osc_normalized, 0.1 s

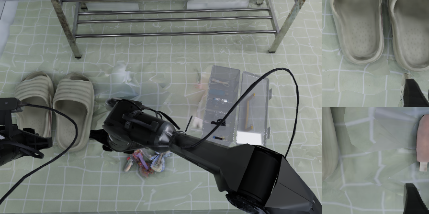R 251 153 54, 7 14 -99, -12 -98 -15, 23. L 237 336 168, 50 0 -86, 2 -100 1, 20. Camera 9 49 761, 45 0 -89, -1 -100 0

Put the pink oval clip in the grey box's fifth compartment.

[0.001, 0.002, -0.004, 0.000, 0.000, 0.000, 0.54, 0.000, 0.000, 0.000, 0.000, 0.000, 0.000, 0.61]
